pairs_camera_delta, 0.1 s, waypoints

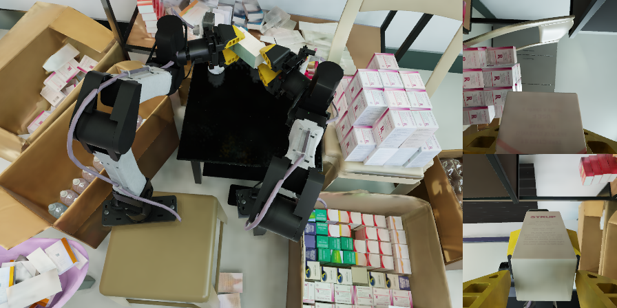R 80 -234 804, -71 -65 28, -3 43 90, 48. L 21 -282 826, 96 -23 15, 4 -43 -90, 38. Camera 1202, 3 -41 -91

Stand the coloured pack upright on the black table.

R: position x=+0 y=+0 z=+0 rotation rx=-0.2 ry=-0.1 rz=+0.0 grip=+11 | L: position x=-1 y=+2 z=+0 rotation rx=+0.0 ry=+0.2 rz=+0.5 grip=-4
